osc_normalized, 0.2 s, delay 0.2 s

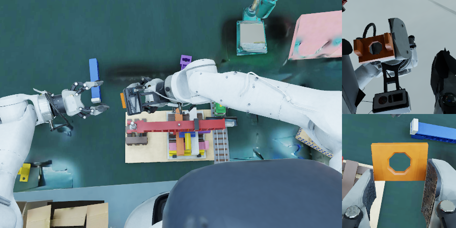R 448 146 215, 7 80 -59, 95 12 27, 42. L 468 231 210, 21 -96 -17, 88 11 46, 62. Camera 170 52 1050, 26 -2 -97, -7 -100 0

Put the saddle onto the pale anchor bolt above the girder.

[-0.081, -0.010, 0.052, -0.197, 0.074, -0.074, 1.00, 0.000, 0.000, 0.000, 0.000, 0.000, 0.000, -0.04]
